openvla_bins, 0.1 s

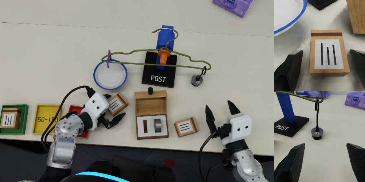R 224 43 671, -20 -82 54, 98 -19 8, 59. L -64 44 732, 68 -32 66, 63 73 -29, 67. Camera 712, 0 -35 -94

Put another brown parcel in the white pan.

128 128 128 128 128 128 181 127 129 129 127 128 127 209
